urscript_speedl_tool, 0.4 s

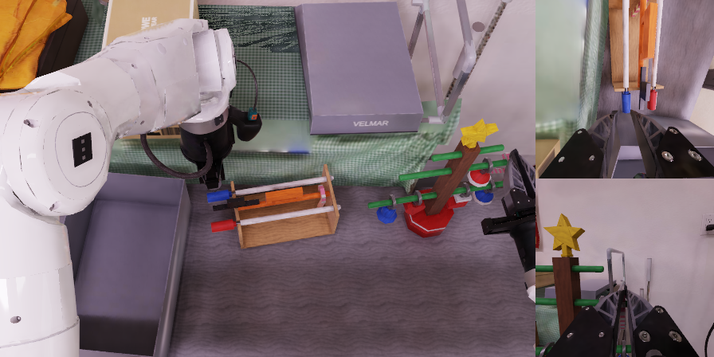R 360 772 403, -16 -5 99, 99 0 16, 6. L -90 860 418, 2 98 -19, 16 -19 -97, 25. Camera 876, 0 90 44, 100 0 0

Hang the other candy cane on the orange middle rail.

speedl(in_tool([0.005, 0.055, -0.069, 0.01, 0.00, 0.01]), a=5) # right
rq_move(255) # right
speedl(in_tool([0.000, 0.000, 0.000, 0.00, 0.00, 0.00]), a=5) # left
rq_move(184) # left
